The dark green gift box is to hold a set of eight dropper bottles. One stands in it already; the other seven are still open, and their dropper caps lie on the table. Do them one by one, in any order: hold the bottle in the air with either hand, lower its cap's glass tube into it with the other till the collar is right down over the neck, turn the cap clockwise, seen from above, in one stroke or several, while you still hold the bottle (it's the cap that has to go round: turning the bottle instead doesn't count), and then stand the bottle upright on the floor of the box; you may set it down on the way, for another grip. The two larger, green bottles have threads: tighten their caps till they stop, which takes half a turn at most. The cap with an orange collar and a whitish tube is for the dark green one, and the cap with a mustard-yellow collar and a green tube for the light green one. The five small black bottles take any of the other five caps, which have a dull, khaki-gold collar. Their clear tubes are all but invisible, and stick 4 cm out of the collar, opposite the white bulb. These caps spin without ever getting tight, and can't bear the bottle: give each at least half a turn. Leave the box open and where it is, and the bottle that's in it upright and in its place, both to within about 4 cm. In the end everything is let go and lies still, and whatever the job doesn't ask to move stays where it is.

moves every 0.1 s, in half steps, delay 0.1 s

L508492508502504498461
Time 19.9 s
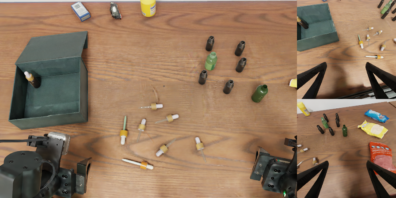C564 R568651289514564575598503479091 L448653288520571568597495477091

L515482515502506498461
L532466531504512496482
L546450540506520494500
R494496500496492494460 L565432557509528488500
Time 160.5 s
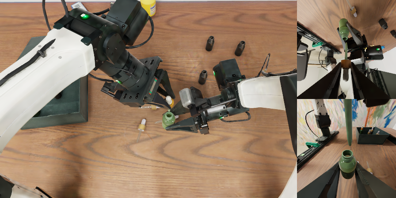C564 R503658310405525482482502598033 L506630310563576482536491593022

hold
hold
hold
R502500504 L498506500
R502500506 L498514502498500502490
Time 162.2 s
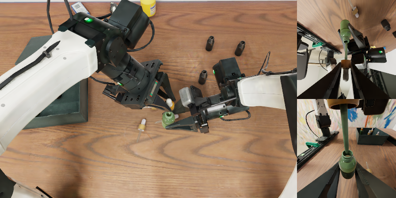C564 R503657311405525482482501598033 L506633310563575481536493593022

R500504500
R500504500
R500504500
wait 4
L500506502498500502490
L500512502496500504490
L500512502
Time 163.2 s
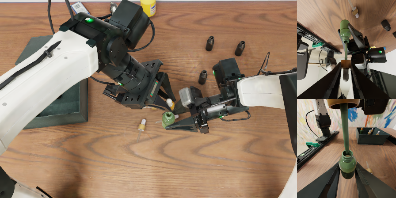C564 R503658311405525482482502598033 L506634310562576480536494593022

L500512504496500504490
L500512504
L500512504496500504490
L500510504
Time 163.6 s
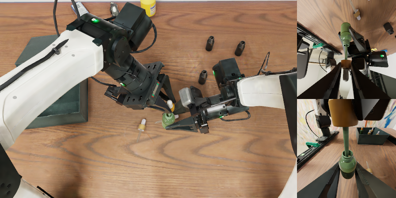C564 R503658311405525482482502598033 L506637310561576478537498593022

L500512504496500502490
L500510504
L500512502
L500512502
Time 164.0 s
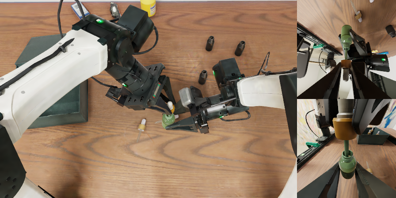C564 R503658311405525482482502598033 L506639311560576477537500593022

L500514500
L498516498
L498518496
L498516496
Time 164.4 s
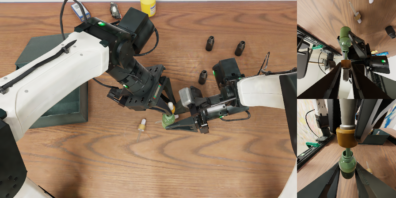C564 R503658311405525482482502598033 L506641311560576477537499593022

L498516496
L498518498
L498518498
L498518498
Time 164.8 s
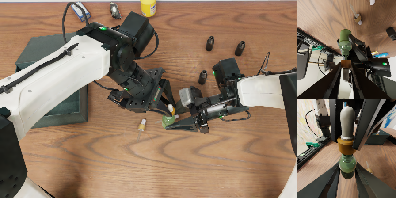C564 R503658311405525482482502598033 L506644311560576477537499593022

L500518498
L500516496
L498516496
L498518498
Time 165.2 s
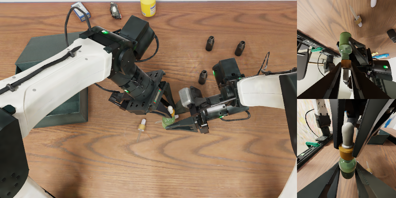C564 R503658311405526482482502598033 L506646311560576477537499593022

R500496498 L498518498
R500492498 L498516496
R498490498 L498512496
R498490498 L498510496
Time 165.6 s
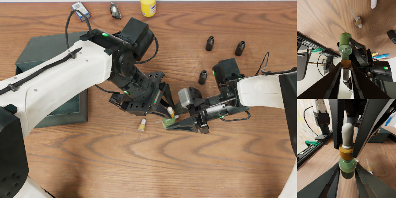C564 R503659311405527482482502598033 L506647311560576477536499593022

R498492498 L500506498
hold
hold
hold
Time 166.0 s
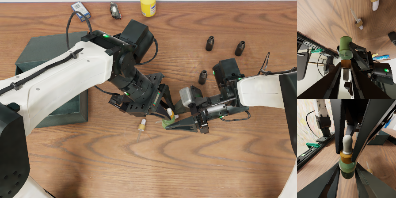C564 R503657311405524482482502598033 L506648311560576477536500593022

hold
hold
hold
hold
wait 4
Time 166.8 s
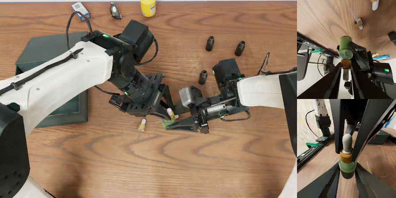C564 R503658311405525482482502598033 L506648311560576477537500593022

hold
hold
L500488504502500500520
L502476510504500500520
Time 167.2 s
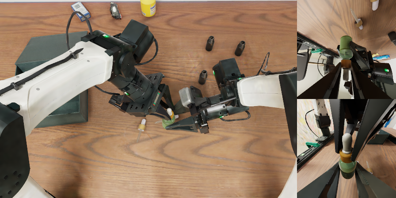C564 R503658311405525482482502598033 L506648311560576477537500593027

L499468512506498498526
L499460518508498496513
L487444521508498496506
L479428523510500496500
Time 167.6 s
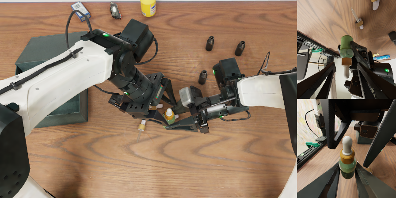C564 R503658311405525482482502598033 L505647311559577475537502593053

L473420525514502495500
L475418523520506495500
L489426515540524498500
L500438508560542501500
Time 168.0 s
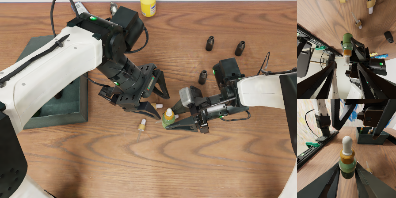C564 R503658311405525482482502598033 L501639313559577476539499592053

L500456496579560510500
L499470482589574518500
L495474486599580521500
L490478492605584525500
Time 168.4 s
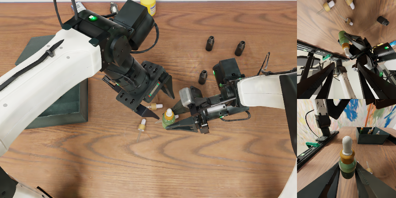C564 R503658311405525482482502598033 L503634310549586490568469567053

L486486495608582531500
L484490497608582533500
L480494499612580537500
L478494503614578541500
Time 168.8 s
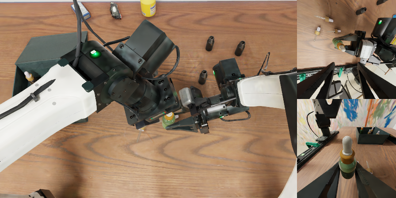C564 R503658311405525482482502598033 L505634306542589517589456509053

L476496505610568543500
L474494509604560543500
L477506517588540542493
L479516525576526542493
